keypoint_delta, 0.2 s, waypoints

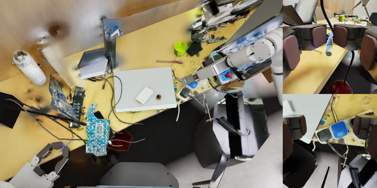R 247 1072 519, -29 93 24, 86 14 50, 101. L -355 1166 206, 59 4 80, 80 0 -59, 13. Camera 1241, 0 93 37, 100 0 0

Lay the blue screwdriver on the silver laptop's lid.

R500500500 L510501508498496502505497497
